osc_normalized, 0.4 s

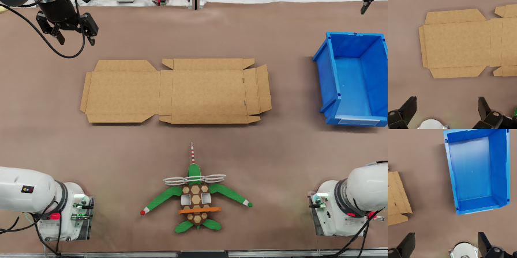R 481 -526 458, -17 -2 -98, -20 -98 5, 86. L 419 367 415, -6 0 -100, -3 -100 0, 85. Camera -96 21 1036, 36 0 -93, -1 -100 0

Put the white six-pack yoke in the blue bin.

[-0.186, 0.195, -0.115, 0.012, 0.028, -0.152, -1.00, -0.131, -0.226, -0.132, 0.001, -0.013, 0.001, -1.00]
